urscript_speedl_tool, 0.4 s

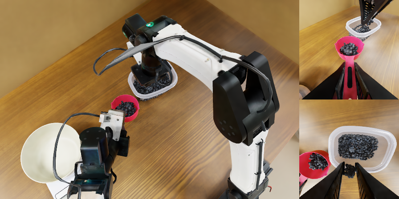R -2 641 368, -6 99 8, 84 1 54, 20. L -94 661 226, 17 56 81, 98 0 -20, 19. Camera 745, 0 90 43, 100 0 0

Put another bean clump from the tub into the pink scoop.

speedl(in_tool([0.000, -0.001, 0.001, 0.00, 0.00, -0.01]), a=5) # right
rq_move(203) # right
speedl(in_tool([0.000, 0.000, 0.000, 0.00, 0.00, 0.00]), a=5) # left
rq_move(255) # left
